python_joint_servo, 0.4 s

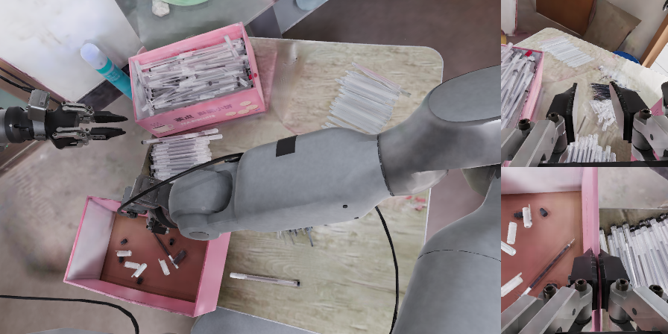R joints 3 70 -79 109 71 -30 17, 267 217 143, 9 65 -76, 99 -13 0, 6. L joints -33 -22 112 -79 -89 -23 68, 407 244 253, 11 -93 -36, -93 -22 30, 27. Camera 160 -185 863, 25 26 -93, 7 -97 -25
right.servo_j([0.058, 1.221, -1.379, 1.902, 1.240, -0.518, 0.296])
right.gripper.move(0.006)
left.servo_j([-0.579, -0.377, 1.949, -1.379, -1.547, -0.398, 1.181])
left.gripper.move(0.027)

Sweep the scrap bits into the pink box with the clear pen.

right.servo_j([0.021, 1.334, -1.434, 1.769, 1.239, -0.449, 0.308])
right.gripper.move(0.000)
left.gripper.move(0.028)
